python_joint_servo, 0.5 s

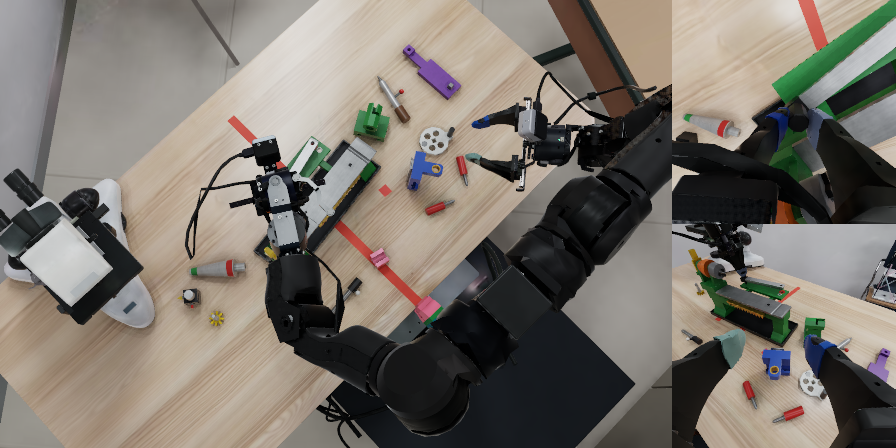R joints -11 88 -61 93 54 5 67, 213 -229 216, 76 61 -23, 62 -78 -2, 53. L joints -58 -13 59 51 -48 5 67, 399 70 128, 23 -11 -97, -49 -87 -2, 16. Camera 67 239 1402, 17 -16 -97, -69 -72 0
right.servo_j([-0.191, 1.530, -1.061, 1.620, 0.943, 0.082, 1.173])
right.gripper.move(0.053)
left.servo_j([-1.014, -0.221, 1.022, 0.897, -0.841, 0.095, 1.165])
left.gripper.move(0.016)

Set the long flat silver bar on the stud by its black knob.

right.gripper.move(0.054)
left.servo_j([-1.010, -0.203, 1.024, 0.845, -0.842, 0.071, 1.127])
left.gripper.move(0.000)
